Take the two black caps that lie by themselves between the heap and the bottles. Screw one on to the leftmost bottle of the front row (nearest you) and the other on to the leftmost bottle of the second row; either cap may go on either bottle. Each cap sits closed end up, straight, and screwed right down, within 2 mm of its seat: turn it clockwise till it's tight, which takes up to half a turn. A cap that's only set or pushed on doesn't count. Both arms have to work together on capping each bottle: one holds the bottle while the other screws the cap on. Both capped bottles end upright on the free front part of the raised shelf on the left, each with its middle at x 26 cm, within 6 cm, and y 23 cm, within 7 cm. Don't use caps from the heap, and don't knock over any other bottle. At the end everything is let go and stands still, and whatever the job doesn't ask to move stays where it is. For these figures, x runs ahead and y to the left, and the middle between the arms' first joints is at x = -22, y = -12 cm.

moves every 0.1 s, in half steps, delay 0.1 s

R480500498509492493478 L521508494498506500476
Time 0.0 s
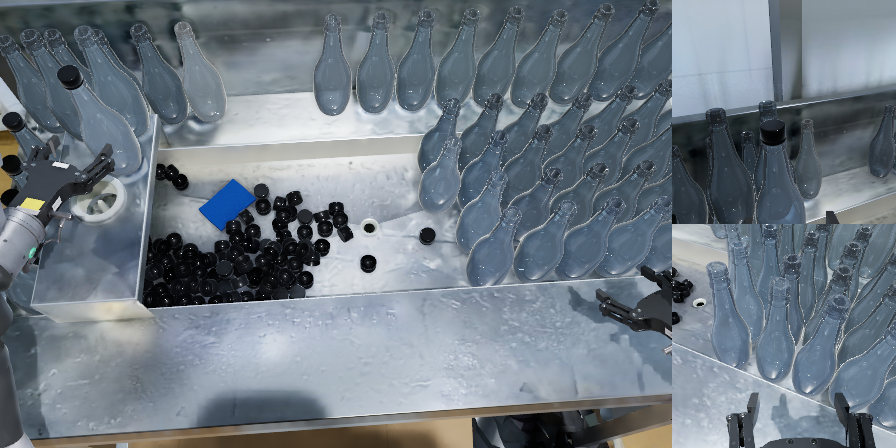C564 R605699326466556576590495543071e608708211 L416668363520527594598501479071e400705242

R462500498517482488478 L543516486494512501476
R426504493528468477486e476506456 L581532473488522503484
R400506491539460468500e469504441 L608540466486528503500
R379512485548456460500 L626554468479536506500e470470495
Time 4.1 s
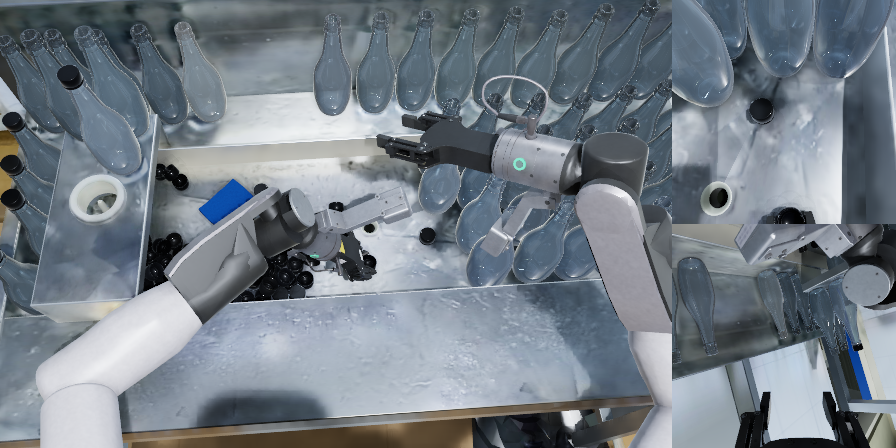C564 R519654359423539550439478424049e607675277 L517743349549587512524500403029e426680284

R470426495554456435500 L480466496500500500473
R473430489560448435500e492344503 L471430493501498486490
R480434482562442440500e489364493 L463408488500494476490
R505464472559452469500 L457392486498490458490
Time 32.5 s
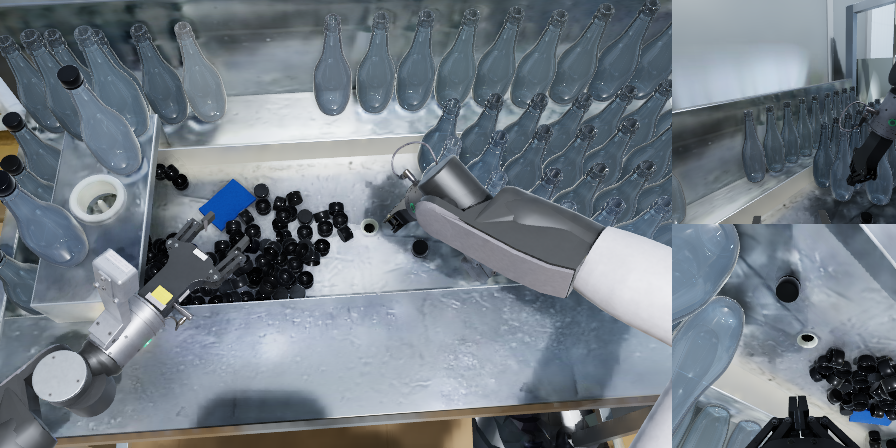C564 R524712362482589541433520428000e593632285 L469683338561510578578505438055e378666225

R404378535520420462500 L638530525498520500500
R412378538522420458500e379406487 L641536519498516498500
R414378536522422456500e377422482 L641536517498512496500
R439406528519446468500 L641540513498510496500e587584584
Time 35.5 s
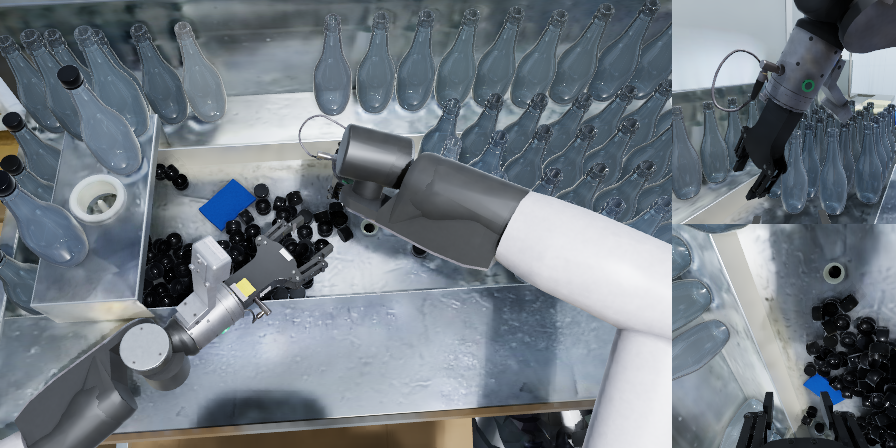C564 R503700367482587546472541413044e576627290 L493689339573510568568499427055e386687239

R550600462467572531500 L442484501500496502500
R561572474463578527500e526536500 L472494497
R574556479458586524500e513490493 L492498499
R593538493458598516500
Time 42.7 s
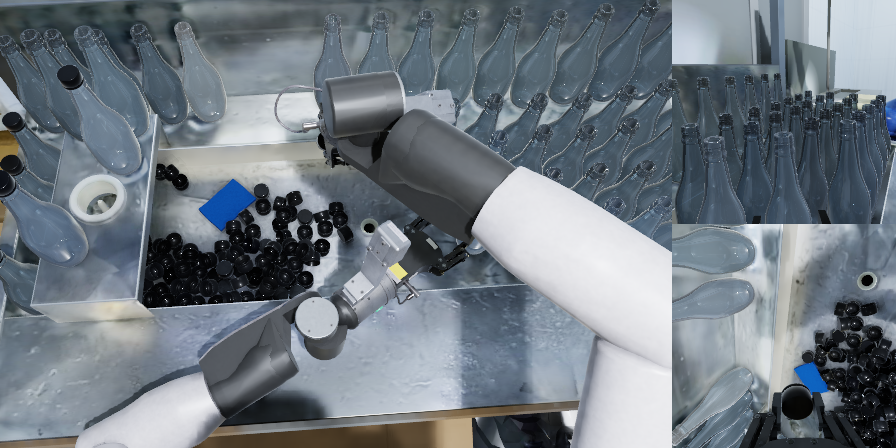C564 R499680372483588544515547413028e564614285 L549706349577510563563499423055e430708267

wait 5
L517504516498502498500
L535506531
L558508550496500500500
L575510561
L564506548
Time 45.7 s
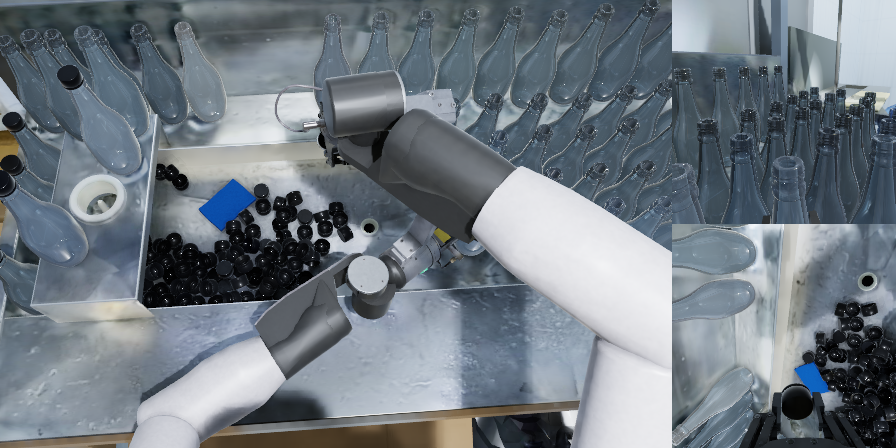C564 R499680372483588544515547413028e564614285 L566707364577514562563497423037e449703276

L458430476514504501490
L433462466517506508490e414490496
R512496481498494498490 L410490455519506512490e391494480
R521492464498488496490 L398494448523508514490
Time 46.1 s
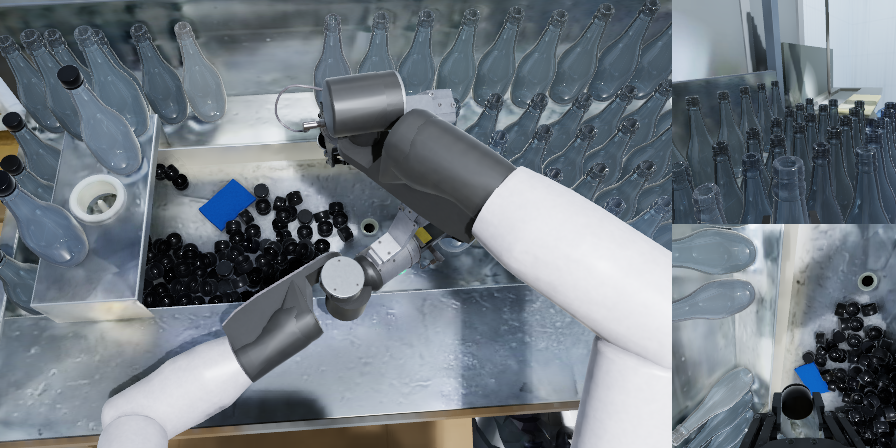C564 R499680371483588544516546413028e565613284 L556698358578512561561506421037e436701275

R542484438499480492490 L397494442525508512490
R556480415499472488490 L397496442525508512490
R568474398499466488490 L403498445521508512490
R571472388499462486490 L408496449521506510490
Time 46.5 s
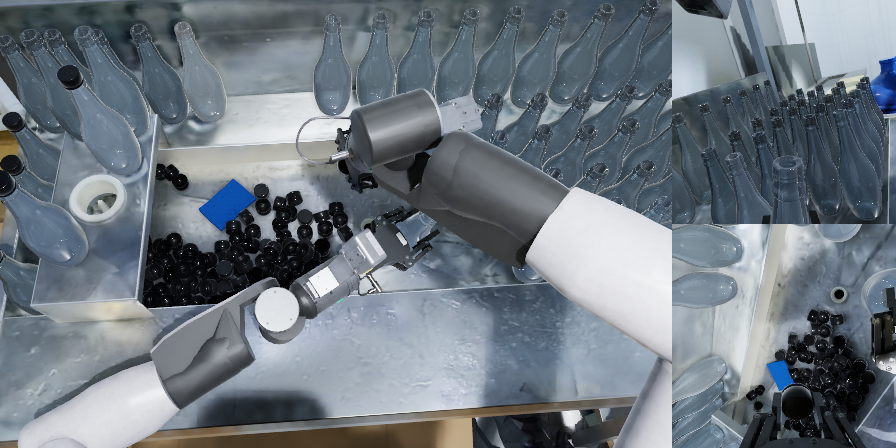C564 R508677357482590539534543417028e576608276 L535700347581511558554526420037e413699267

R571472388499462488490 L431494461517504508490
R566472392501464488490 L450496471512504505490
R554482417501472492490 L477490484508504501490e480498478
R538492437501478494490 L494488495e497506490
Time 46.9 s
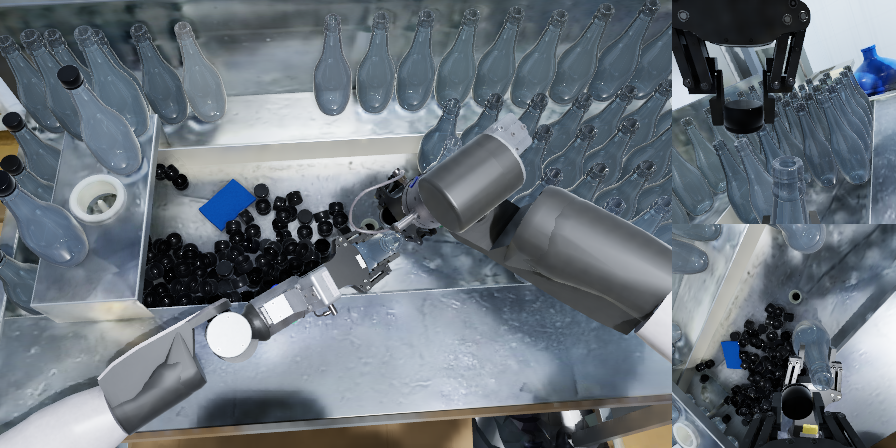C564 R521673336481592534559538429028e593604262 L522701340582511556549536421037e401695258

R519510472500488496490 L502484500
R503522494 L502482500
R498520500 L502484500
R500512498 L502484500
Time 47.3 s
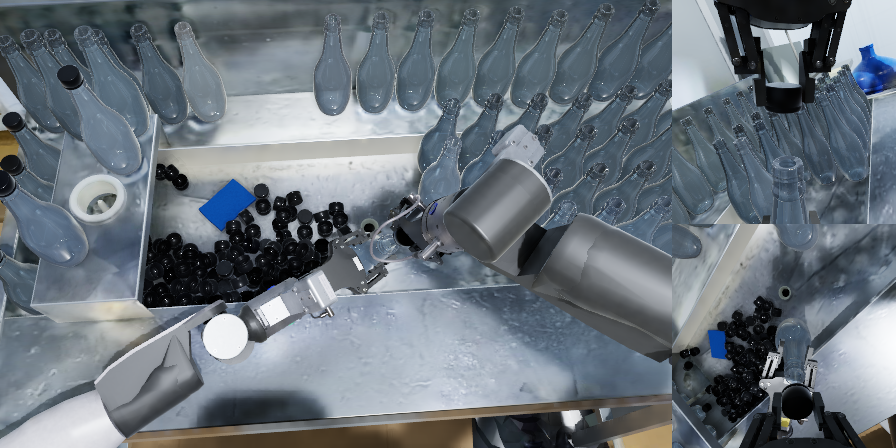C564 R525674331481592533566537434028e599606258 L521702340582511556549537421037e400695257

L502484500
L502484500
L502484500
L502488500
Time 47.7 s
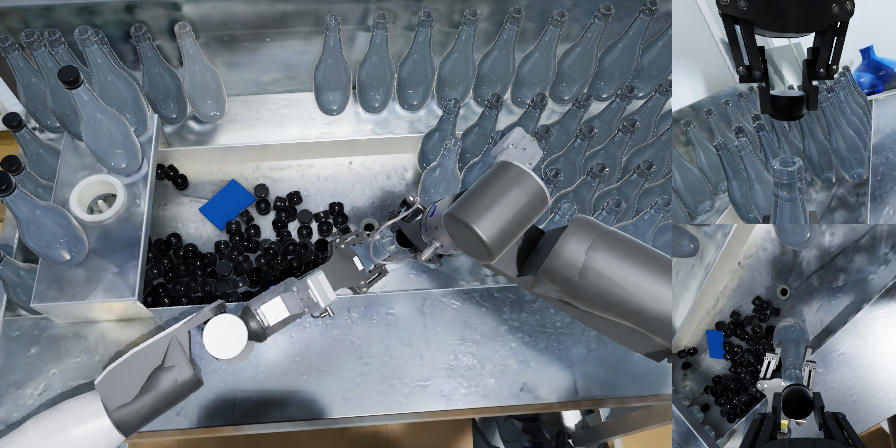C564 R525675330481592533566537434028e599606258 L521701340582510556549537421037e400695257

L502492500
L502494500
L500496500
hold
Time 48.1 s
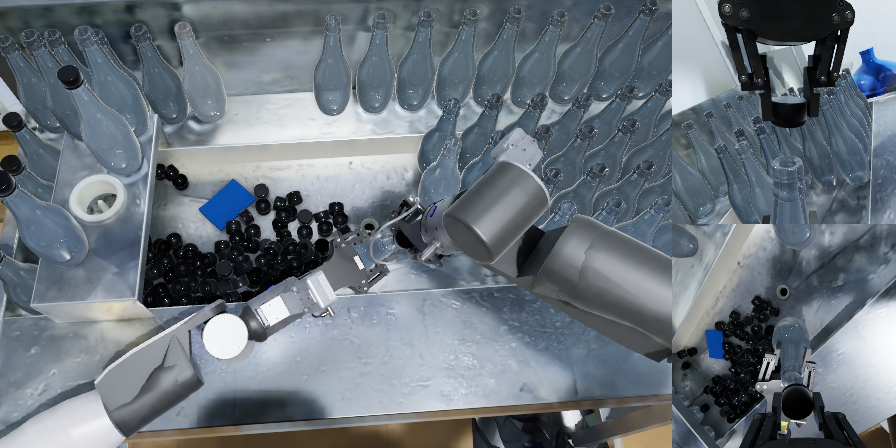C564 R525675330481593533565537434028e599606258 L522700340582510556549537421037e400695257

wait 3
R493514505500500500507
R487528509
R487540509
R487542511
R491534507
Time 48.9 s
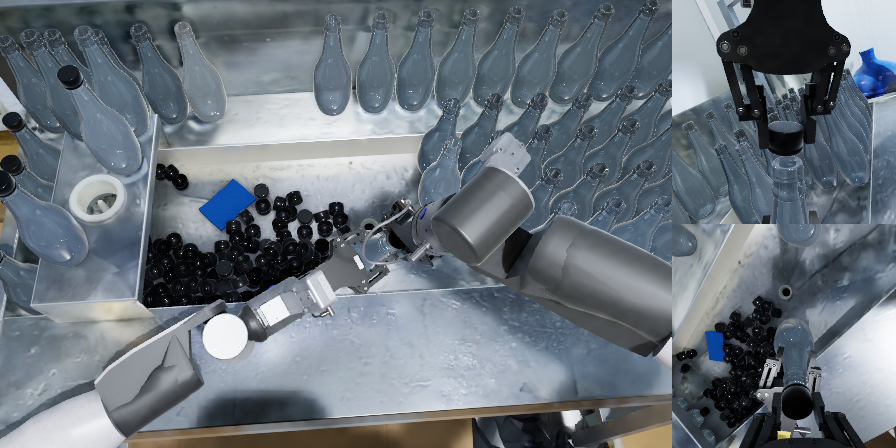C564 R522680333480592533565538434029e597606261 L522700340582509556549537421037e400695257

R496524504
R499516506
R499516506
R500510504498512504500
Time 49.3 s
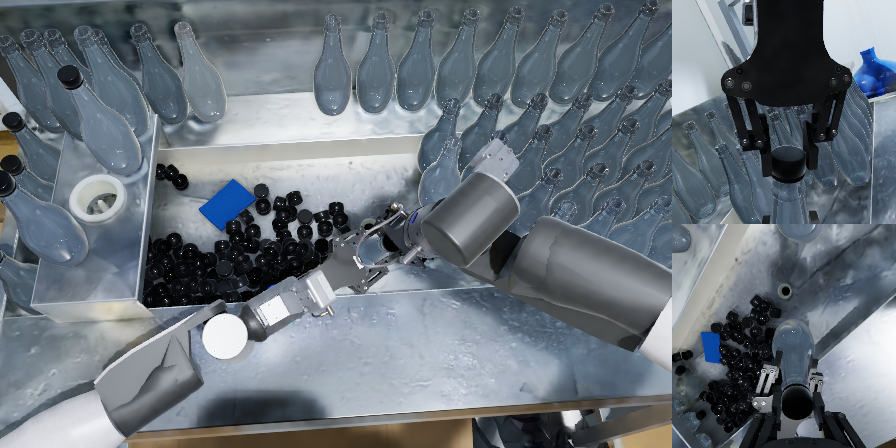C564 R521685334480592533565537434029e596607263 L521700340582510556550537422037e400695257

R502508502493526507500 L504496498
R502506500491540513500 L504494498
R502504500488548517500 L504494498
R500504500488552517500 L504494498
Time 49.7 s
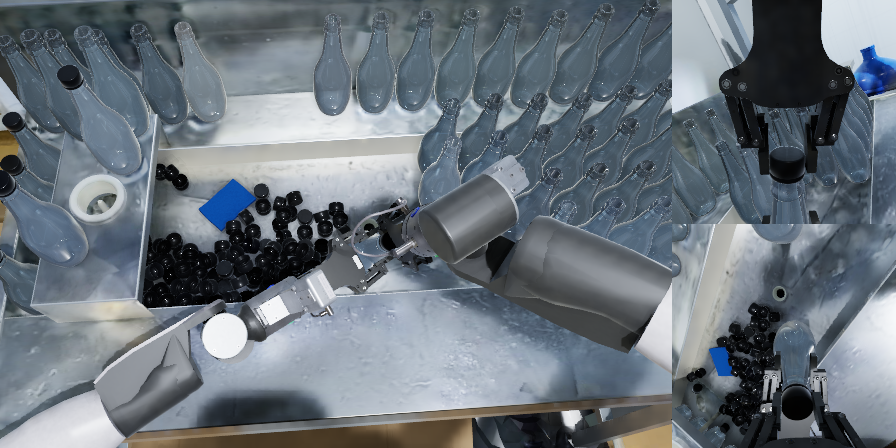C564 R521685334480592533545538420029e596608265 L521701340582510556549537421037e400695257

R500506500488552517500e510526521 L502494498
R500506500488552517500e514530523 L502494498
R498506500486552519500 L502494498
R500504500486552519500 L502494498
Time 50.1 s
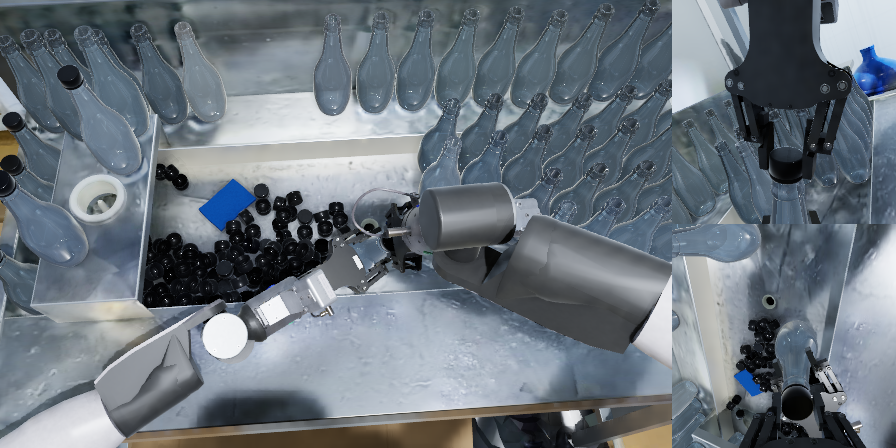C564 R521686334481592533505535406029e597612268 L521701340582510556549537421037e400695257

R498504500488552519500 L502494500
R498504500488552519500 L502496500
R498504500488550519500e501508506
R498504500488550519500e489476487
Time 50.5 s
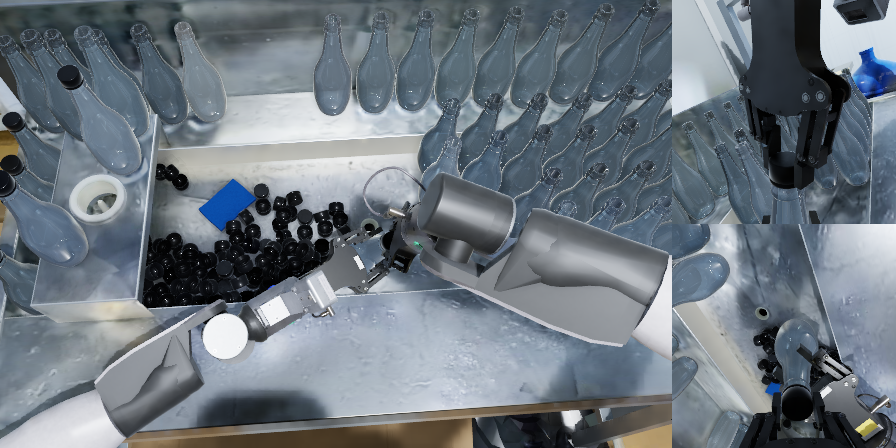C564 R521686334481593532464524410029e599617271 L522700340582510556549537421037e400695257

R502500502488554517500
R504498502488558517500
R506498503488560517500e471448467
R508498503488558517500
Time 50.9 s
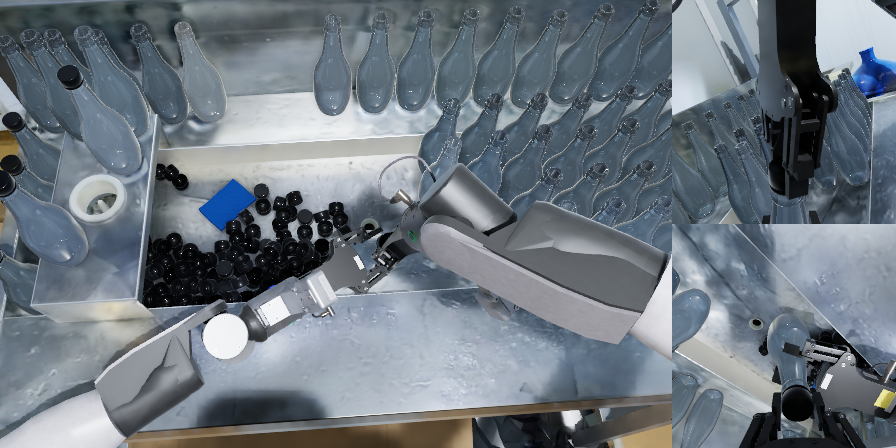C564 R520687333479593531430508429029e596611268 L522700340582510556549537421037e400695257

R506498505491554515500
R506498505491554515500e497492494
R506498505491554515500e512510503
R502502502488552517500 L498502502
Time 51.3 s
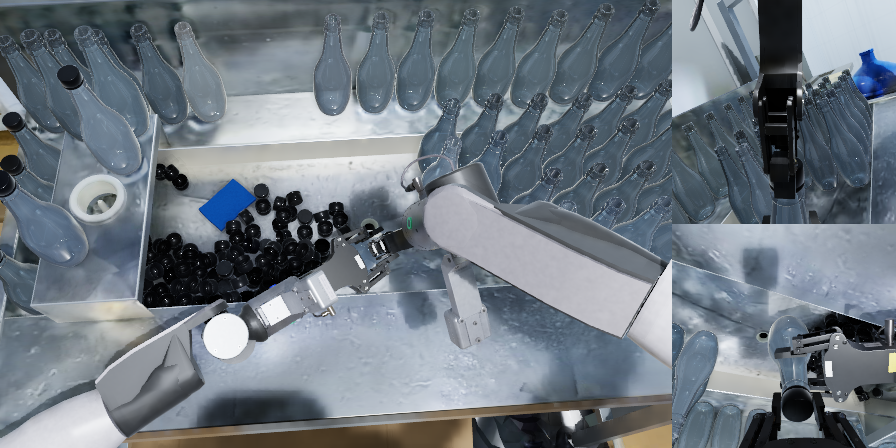C564 R520686334480593532407493463029e593605264 L522699340582509556549537421037e400695257

R502502500488552517500 L498504502
R504500500490552517500e521524510
R504500500490552517500e532538519
R498502498488552521500 L498504500
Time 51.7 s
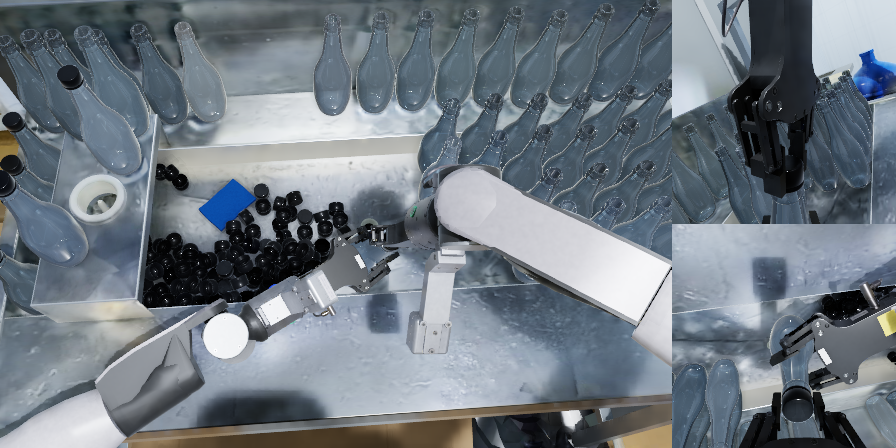C564 R521686334481593532402479503029e595607265 L522699340582509556549537421037e400695257

R498502498488552519500 L496506502
R500500498488552517500e513520509 L498504500
R500500500488552517500e515522511
R498502500488552519500 L498506502
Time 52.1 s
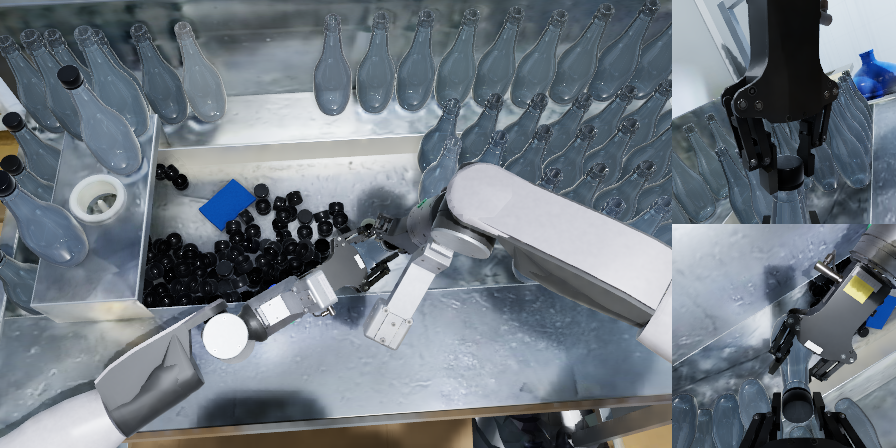C564 R520686334481593532415468542029e598611267 L522699340582509556549537421036e400695257

R500500500488552519500 L498506502
R500500498488554519500 L498504502
R500500500488554519500 L498504502
R498500500490552517500e509518509 L498506502
